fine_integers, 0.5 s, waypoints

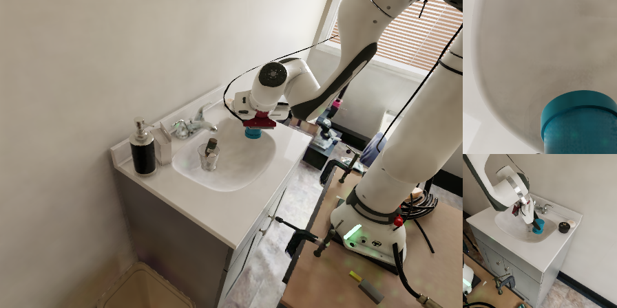R 448 -134 107, 23 -49 -84, 83 55 -9, 61. Camera 177 622 642, 31 -68 -66, -85 -51 13
44800,-13422,10681,12206,23436,-4763,6052

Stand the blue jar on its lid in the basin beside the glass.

45647,-2404,2601,6068,26590,-3902,2004
